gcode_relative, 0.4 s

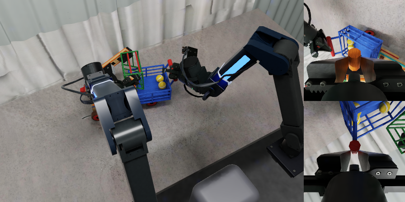R 472 -112 172, 89 -5 -45, 29 83 48, 17. L 416 92 218, 24 -69 -68, 24 72 -65, 22. Camera -169 354 1037, 51 -29 -81, -51 -86 -1

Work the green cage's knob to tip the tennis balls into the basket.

T1 G91 G1 X-0.4 Y2.2 Z-1.0 A0.2 B0.2 C0.6 S0.0
T2 G91 G1 X-2.1 Y-6.1 Z-7.9 A0.2 B-0.1 C-0.1 S0.0
